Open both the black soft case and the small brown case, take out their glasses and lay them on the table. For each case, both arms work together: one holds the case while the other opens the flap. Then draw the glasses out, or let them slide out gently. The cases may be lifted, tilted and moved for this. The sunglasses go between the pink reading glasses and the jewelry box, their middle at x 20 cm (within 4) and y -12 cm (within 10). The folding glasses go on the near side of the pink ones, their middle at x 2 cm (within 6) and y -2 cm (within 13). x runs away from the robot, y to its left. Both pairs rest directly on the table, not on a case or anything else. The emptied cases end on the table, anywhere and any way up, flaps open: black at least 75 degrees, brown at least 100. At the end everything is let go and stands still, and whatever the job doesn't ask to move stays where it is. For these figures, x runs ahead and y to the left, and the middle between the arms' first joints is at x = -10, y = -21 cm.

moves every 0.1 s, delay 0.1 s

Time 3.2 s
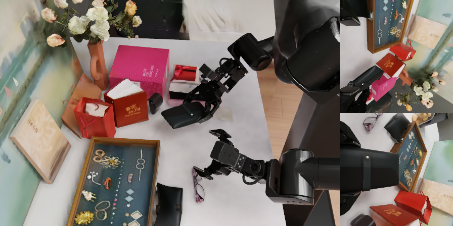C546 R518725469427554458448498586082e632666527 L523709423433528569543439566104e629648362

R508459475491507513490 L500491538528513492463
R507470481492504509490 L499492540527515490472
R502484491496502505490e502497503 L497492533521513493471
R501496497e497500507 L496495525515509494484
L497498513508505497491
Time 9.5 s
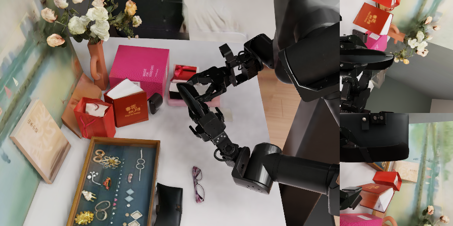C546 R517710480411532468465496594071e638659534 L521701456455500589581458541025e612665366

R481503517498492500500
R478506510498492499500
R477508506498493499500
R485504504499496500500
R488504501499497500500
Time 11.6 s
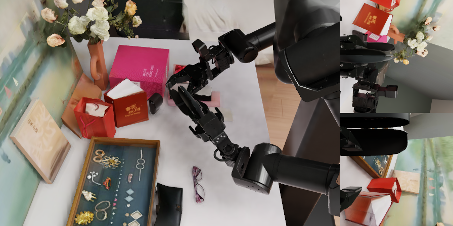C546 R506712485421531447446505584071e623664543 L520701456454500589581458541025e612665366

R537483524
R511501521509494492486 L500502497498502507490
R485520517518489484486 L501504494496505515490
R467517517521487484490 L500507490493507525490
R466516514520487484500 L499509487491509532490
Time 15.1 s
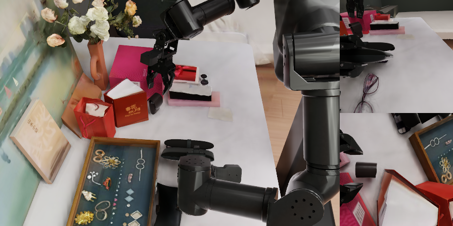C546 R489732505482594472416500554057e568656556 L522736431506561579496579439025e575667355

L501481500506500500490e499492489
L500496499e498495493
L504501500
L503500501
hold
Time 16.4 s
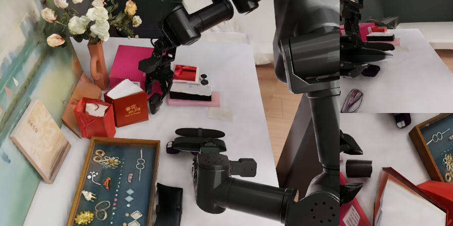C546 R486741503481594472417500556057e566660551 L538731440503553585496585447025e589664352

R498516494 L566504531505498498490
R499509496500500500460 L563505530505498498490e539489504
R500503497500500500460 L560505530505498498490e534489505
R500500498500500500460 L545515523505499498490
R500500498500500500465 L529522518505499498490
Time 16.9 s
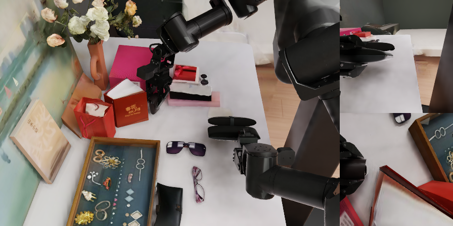C546 R486745501481594472418500557036e565661548 L567735455501544590499590456025e606662356

R501501498500500500465 L511528510504500499490
R500501498499500500465 L503528506504500500490
L497524502503500501490
L499518500503500500490
R505489494 L498509500502500500518
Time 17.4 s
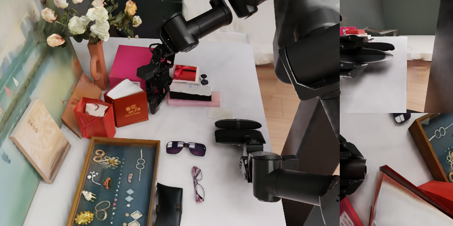C546 R486745501481594472418500557036e566661549 L570747457500538593500593462025e606665361

R510478490 L499504500500500500518
R514469485492500499490 L499500500500500500514
R517466482485501496490
R520469482476502493490
R521471479469502492490
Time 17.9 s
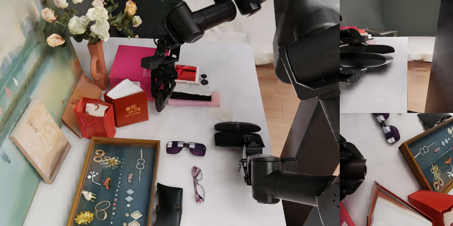C546 R493732493486589457418514556036e570661552 L570748457501537593500593463042e605666362

R522475483468504491490 L499498488
R522475482467504490490 L499496477
R522475482467503490490 L500491472
R521476482467503490490 L501485474
R522475480467504490490 L501470477
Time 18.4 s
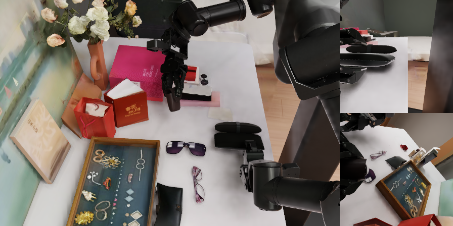C546 R506715481497544410427561533036e583664552 L569744448501537593500593463042e605662355

R522475479467504490490 L501457479
R522475479467503490490 L482455487505494489500e494483477
R522475480466503489490 L464458494511488477500e484499490
R517481484473503491490 L452464494511487476500
R512487488480502494490 L450465494511487476500
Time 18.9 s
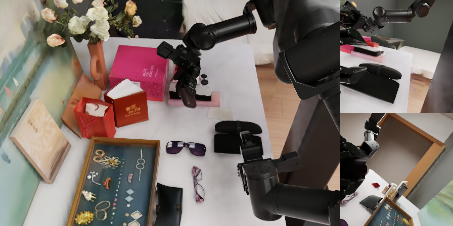C546 R517702470496489401442581494036e592670545 L558721442496525597531592478042e602656347

R505492494490501498490 L450467499512487475505
R501498498 L450470503513488475505
L451473513514490475522
R499499501 L450476519514491475520
R499499501 L461482519511494480521
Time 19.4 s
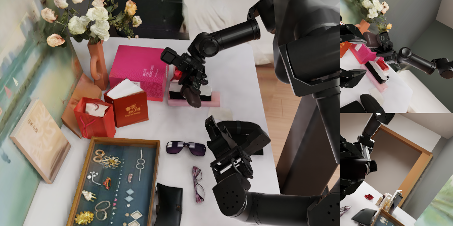C546 R519700469495481402444582487036e594672542 L531704446481504598573568511062e593661349

R499499501 L473488516509496486512
L488494509505498493507
L498499503
hold
hold
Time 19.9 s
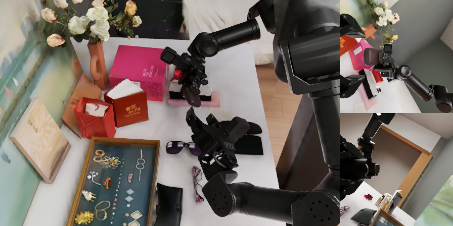C546 R518700469494480402443581487036e594672542 L524701449477499597580557519074e588666353

hold
L496501513500501501500
L493502525
L492500529501502501500
L493500526
L493499521
L496499518
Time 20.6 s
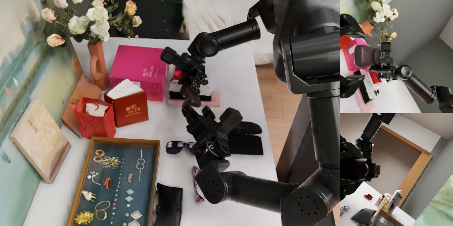C546 R518700469494480402443581487036e594672542 L520702461480499598580558517074e585670359

L498500510500500500460
L499499504500500500460
L500500500500500501460
L500500500500500501460
L500500500500500500460
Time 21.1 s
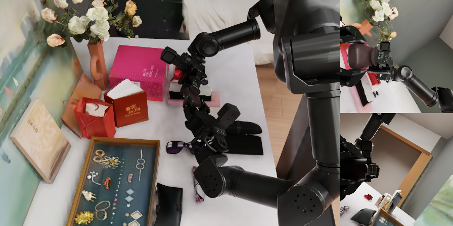C546 R518700469494480402443581487036e594672542 L520702464479498598580558518049e585671361

L500500501500500500460
R500500500500500500531
R500500500500500500531
R500500501500500500527
R500500501500500500510
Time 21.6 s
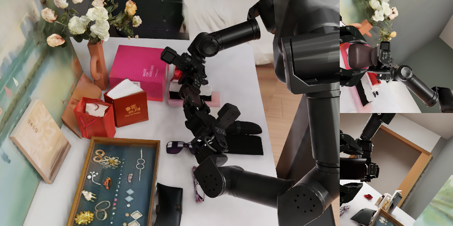C546 R518700469494480402443581487060e594671542 L520702464480499598580558517049e585671361

R501503516501501500505
R503506532
R504505527510505503500 L500500499499499503490
R504501513517508506500 L500501499498498507490
R509494503520509510500 L500501498498496509490
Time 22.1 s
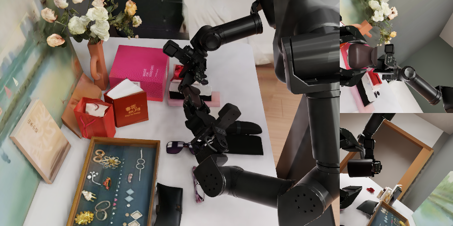C546 R519702477490490401440580498069e599668547 L520702464479499598577561517049e585671361

R511494499523511512500 L500500498498496510490
R513494497522513513500 L500501497497496512490
R514495497521514514500 L499501497497495513490
R514498497520515515500 L499501497497494513490
R514499496519515515500 L500501497497494513490
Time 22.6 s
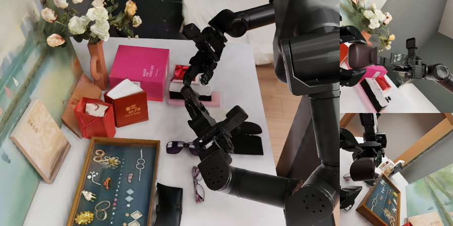C546 R522699477460526412428551548069e622659550 L520703463471499596558579519049e590671362

R512502494517517515500 L500501497497494514490
R510502492515518516500 L500501497497494514490
R509504489513519514500 L499500497497494513490
R507505487512520514500 L500501497496495513490
R505504486511521514500e527500453 L500501497497495513490
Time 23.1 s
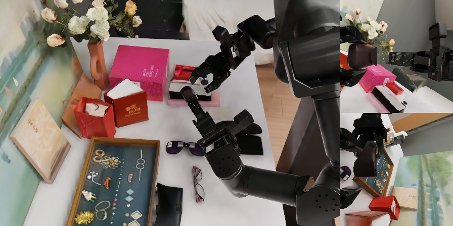C546 R524700475424530443443509581069e640655539 L519704462462497592533593517049e596670364

R505505486509522513500e521502450 L500500497497495512490
R502505487506520511500 L500500498497495510490
R499507487505516509500 L501500498498496510490
R492506488502508506500 L501500498499497507490
R487505488499501504500e482517501 L500500499499498504490
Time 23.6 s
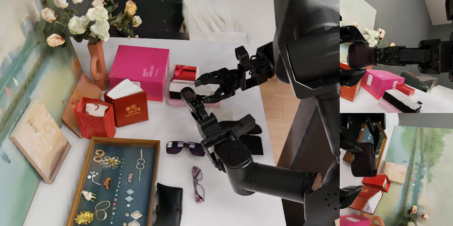C546 R523703470406519473470490595069e646657521 L519704461456493589514598514049e600670365

R489501495e485512509
R496500497
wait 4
R499501499
R497501498
R497501498
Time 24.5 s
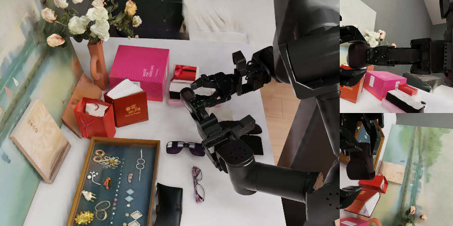C546 R520703469405516472470490595069e642660521 L519704461455493589512598514049e600670365

R500500500 L502500501
R500500500 L503500501
L503500502
L503500502
R498500507 L503500501
R496499515 L503500501
R495498524500500500500 L502500501
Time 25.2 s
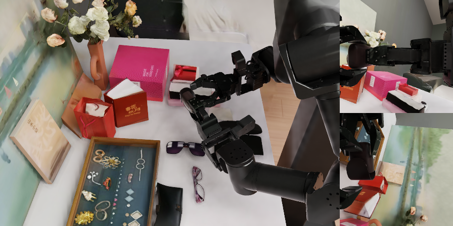C546 R519703470406516471470491595070e641660524 L519704461455493589512598514049e600669365

R494497528501499500500e497496523
R492497526500495500500e493497528
R488497525500492500500 L498501499
R484497522500491500500 L498501499
R480498518500491500500 L498500499
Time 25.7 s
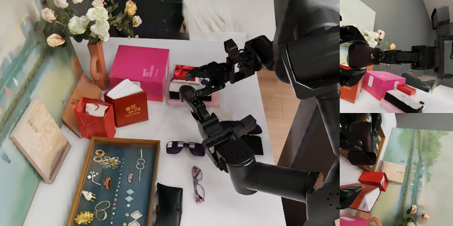C546 R515702482409517461459493591070e637660534 L520704461455493589512598514049e600669365

R477501512500491499500
R476502509500492499500
R476501504500492500500
R478502501500492500500
R485501500500495500500
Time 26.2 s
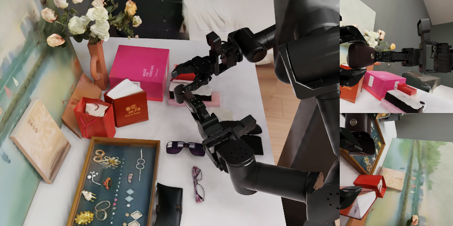C546 R505703484417518448446495584070e628663541 L519704461455493589512598514049e600669365

R488501498500497500500
R489502497500496499500
R489502497500496499500
R492501498
R494501498500499500500
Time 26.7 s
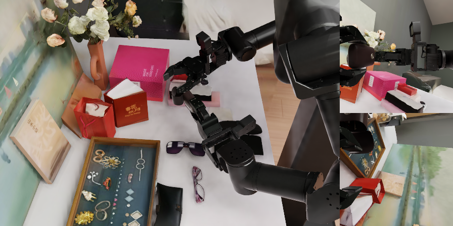C546 R500704482421519441440496580070e620666542 L519704461455493589512598514049e600669365

R494502497499498500500
R494502496
R494501496500499500500
R494501496500498500500
R496500498
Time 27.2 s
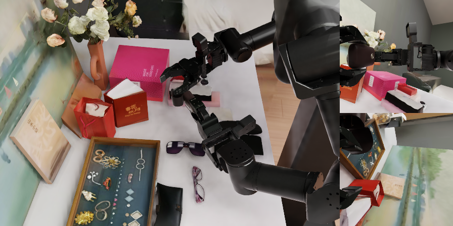C546 R497704480423518439437496578070e618667542 L519704461455493589512598514049e600669365

hold
hold
hold
R517497510
R533493520
R540496524502498498500
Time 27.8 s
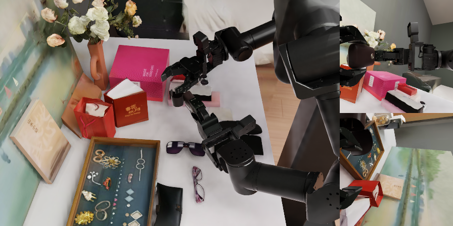C546 R500703482423518438437496577070e619665544 L519704461455493589512598514049e600669365

R539497521504495497500
R533500513508487494507 L508506490497503504490
R529503506511481492507 L516513481493506508490
R523502503514477491511 L526524467488510513490
R522503501515476490507 L534529458485513517490
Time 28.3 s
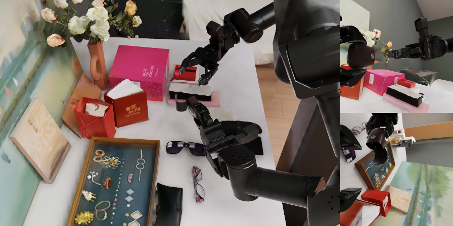C546 R518703489441534426421495561076e624651559 L524708456462496592503600506049e600667360

R519500501515475491510 L535532453483513518490
R520501500515475491507 L536531454484513518490
R514501500511481494507 L537531454484513519490
R509500500508487496500 L538531454484513518490
R504501500504493498500 L536531457483513516490
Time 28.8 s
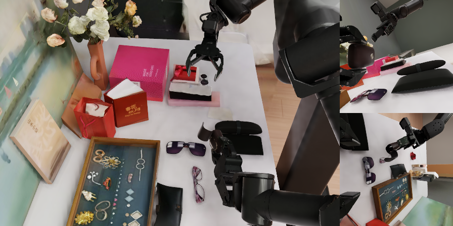C546 R529705489480558421403500524089e611642572 L542724432484515598466592480049e599655344

L533530461483512515490
L524527474483509512490
L517526486483506508490
L509520498484505506490e494493493
L506518505484503503490e492496495
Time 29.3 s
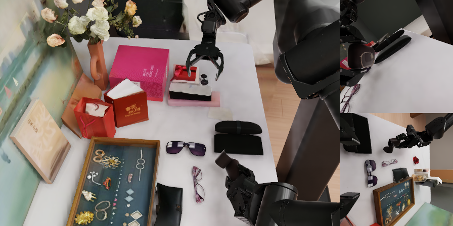C546 R529705489484560422402500520090e609641572 L554740418494547588441570459049e600646337

L503511508485502502490
L501504508486502501490
L501500508486502500490
L500498508487501500490
L500496506490500500490
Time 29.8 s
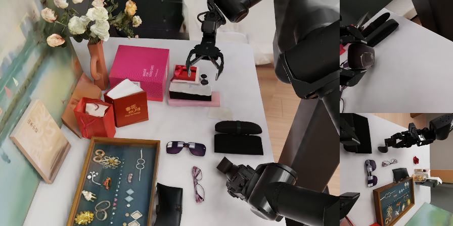C546 R529705489484560422402500520090e609641572 L554744420495568573440556443049e597645335

L500496503492500500490
L499495496497501500490
L498493491502501500490
L501495486502500500490
L503496485503499500490
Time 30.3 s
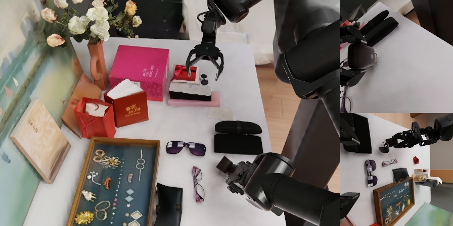C546 R529705489484560422402500520090e609641572 L554742419496573568439552440049e595643334

L503496484503500500490
L504497482503500500490
L503497481504500500490
L504498479504500499490
L503498479504500499490
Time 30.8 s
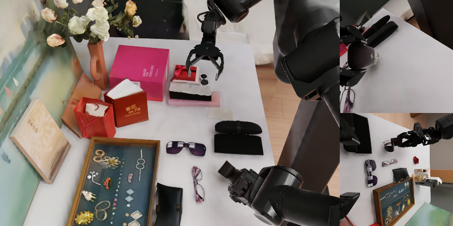C546 R529705489484560422402500520090e609641572 L555739410496567574439557445049e596636330

L503498479504500500490
L502499487
L502501494
hold
hold
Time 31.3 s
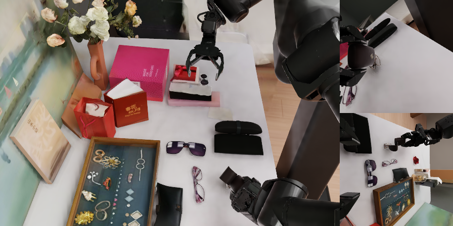C546 R529705489484560422402500520090e609641572 L555738404495564577439559447049e596633328

hold
L500501490502498498490
L498502481505497497490
L495506470507496495490
L494507464509495494490
L492511469509495495490
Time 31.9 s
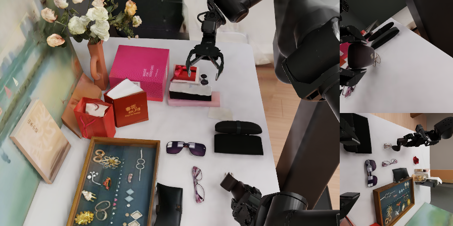C546 R529705489484560422402500520090e609641572 L555739394496555584446569452049e596635330

L493515477509495495490
L494518488509495494490
L495520494508496494490
L496513498505498497522
L496505499501499500522
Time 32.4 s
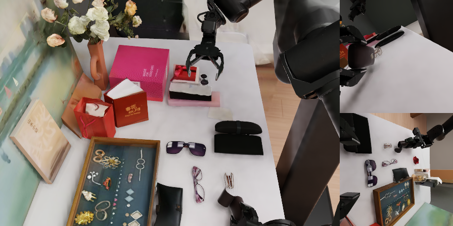C546 R529705489484560422402500520090e609641572 L553746388495542591456580460050e595645335

L498501500500500501519
L500500501500500500506
L500500500
hold
L501498489
